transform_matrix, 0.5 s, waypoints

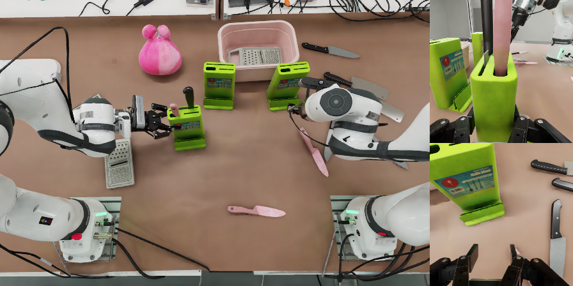R 371 -297 149, 36 -8 -93, -22 -98 0, 50. L 348 179 134, 14 -93 -34, -99 -16 0, 49. Camera -45 29 1035, 32 1 -95, -1 -100 -1
right matrix: 0.907 -0.218 0.361 0.371 -0.202 -0.976 -0.084 -0.297 0.370 0.003 -0.929 0.149; gripper: 0.050
left matrix: 0.055 -0.988 0.145 0.348 -0.338 -0.155 -0.928 0.179 0.939 0.002 -0.343 0.134; gripper: 0.049

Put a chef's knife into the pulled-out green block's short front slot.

right matrix: 0.937 -0.350 0.002 0.401 -0.350 -0.937 -0.002 -0.481 0.003 0.001 -1.000 0.069
left matrix: 0.055 -0.988 0.144 0.348 -0.338 -0.154 -0.928 0.179 0.939 0.003 -0.343 0.134; gripper: 0.009
